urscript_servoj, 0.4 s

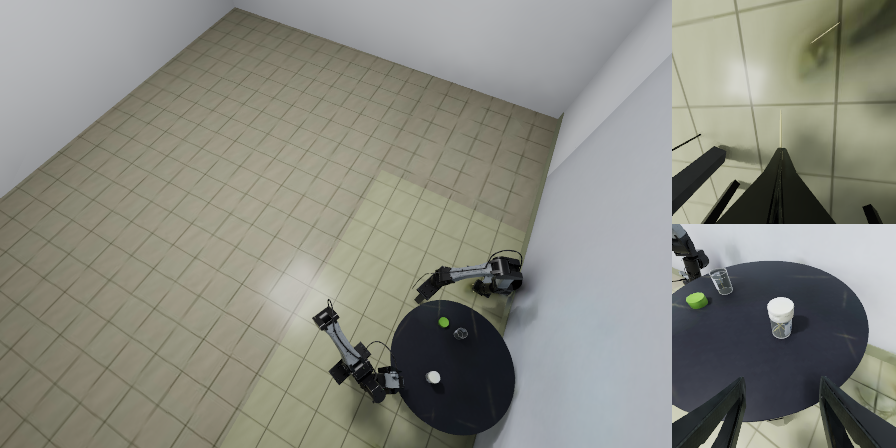R joints -4 33 19 -29 -48 -35, 195 -199 528, 54 70 -46, 79 -61 1, 60. L joints 46 141 60 -16 -13 -61, 179 546 212, -24 7 -97, 94 29 -21, 0. Camera 40 -434 2056, -36 30 -88, 65 76 0
servoj([-0.0702, 0.5740, 0.3249, -0.5054, -0.8337, -0.6127]) # right
rq_move(99) # right
servoj([0.7948, 2.4568, 1.0430, -0.2751, -0.2199, -1.0710]) # left
rq_move(255) # left

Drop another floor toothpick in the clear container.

rq_move(98) # right
servoj([0.7158, 2.1027, 1.0267, -0.6759, -0.0255, -1.0321]) # left
